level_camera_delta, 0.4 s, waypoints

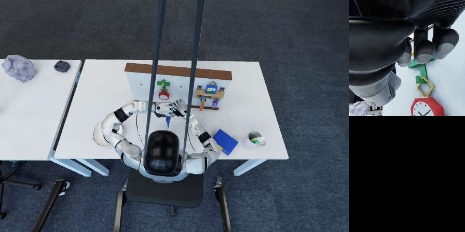R -10 878 546, -87 45 19, -32 -82 47, 16, tips -41 78 127, -38 107 127, -32 75 77, -47 78 73, -57 81 60. L -16 822 456, 20 98 6, 98 -20 -5, 18, tips 15 82 129, 12 113 129, 14 81 76, 29 84 75, 42 84 66. Camera 1057, 2 88 48, 100 -2 0

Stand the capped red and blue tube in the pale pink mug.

R502499501500499495484l500500500 L500501500501503506482t500500500i500499500
